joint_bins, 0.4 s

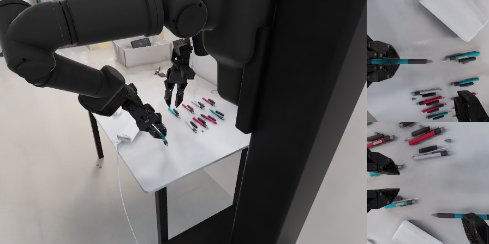R joints -72 -25 98 -104 23 5 70, 347 62 87, 3 15 -99, 19 97 15, 29. L joints -19 88 -68 -134 103 20 16, 204 180 57, 18 -52 -83, -18 -85 50, 11. Camera -522 504 617, 73 -42 -54, -49 -87 1

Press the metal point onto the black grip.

128 128 128 128 128 128 128 72 128 126 128 125 127 128 139 0
